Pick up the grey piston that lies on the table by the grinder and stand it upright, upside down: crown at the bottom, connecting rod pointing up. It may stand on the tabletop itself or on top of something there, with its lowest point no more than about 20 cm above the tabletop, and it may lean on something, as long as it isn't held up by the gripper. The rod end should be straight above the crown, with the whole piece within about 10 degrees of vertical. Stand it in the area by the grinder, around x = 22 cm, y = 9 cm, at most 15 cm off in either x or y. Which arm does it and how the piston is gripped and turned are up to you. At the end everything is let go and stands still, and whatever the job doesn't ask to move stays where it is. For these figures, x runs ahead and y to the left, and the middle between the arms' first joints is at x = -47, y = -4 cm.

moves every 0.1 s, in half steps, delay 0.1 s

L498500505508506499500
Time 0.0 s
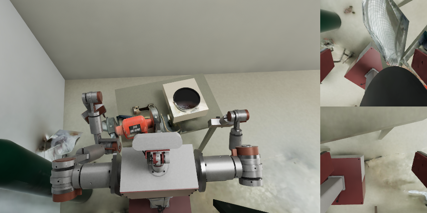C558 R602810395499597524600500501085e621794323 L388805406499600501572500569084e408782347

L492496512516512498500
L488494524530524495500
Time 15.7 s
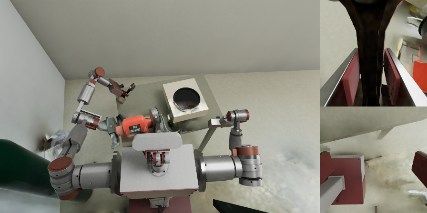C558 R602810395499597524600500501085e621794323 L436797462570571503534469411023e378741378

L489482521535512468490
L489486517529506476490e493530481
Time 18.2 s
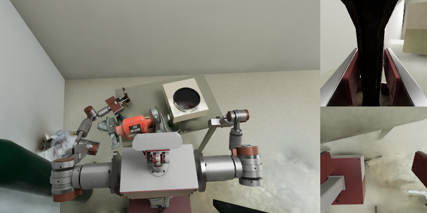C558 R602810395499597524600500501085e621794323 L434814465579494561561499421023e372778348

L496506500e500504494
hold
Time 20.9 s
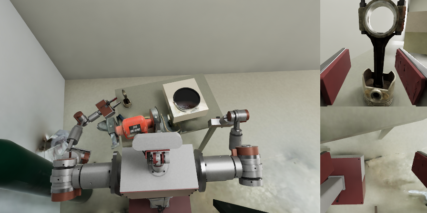C558 R602810395499597524600500501085e621794323 L415808457578492563563499422048e359781335

L493490498
hold
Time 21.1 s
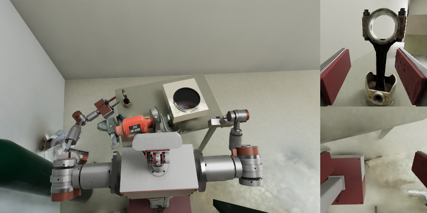C558 R602810395499597524600500501085e621794323 L415807457578492562563499422048e357780335

hold
hold
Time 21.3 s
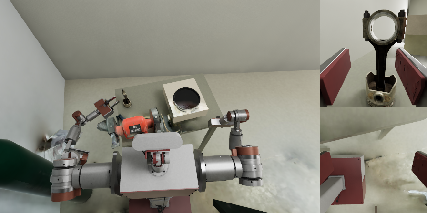C558 R602810395499597524600500501085e621794323 L415807457578492562563499422048e357780335

hold
hold
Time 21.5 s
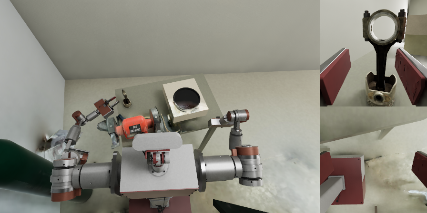C558 R602810395499597524600500501085e621794323 L415807457578492562563499422048e357780335

hold
hold
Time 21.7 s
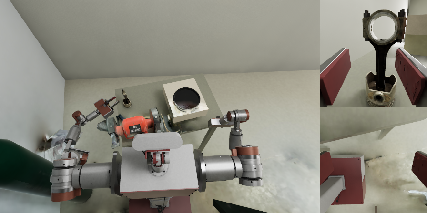C558 R602810395499597524600500501085e621794323 L415807457578492562563499422048e357780335

hold
hold
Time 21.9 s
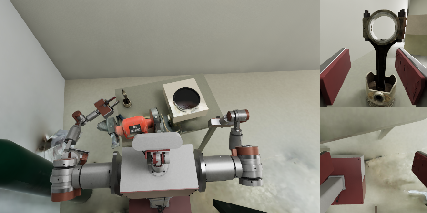C558 R602810395499597524600500501085e621794323 L415807457578492562563499422048e357780335

hold
hold
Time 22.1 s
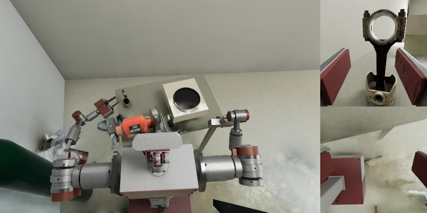C558 R602810395499597524600500501085e621794323 L415807457578492562563499422048e357780335

hold
hold
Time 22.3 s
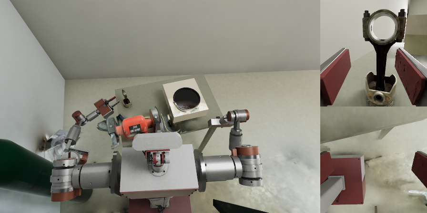C558 R602810395499597524600500501085e621794323 L415807457578492562563499422048e357780335

done
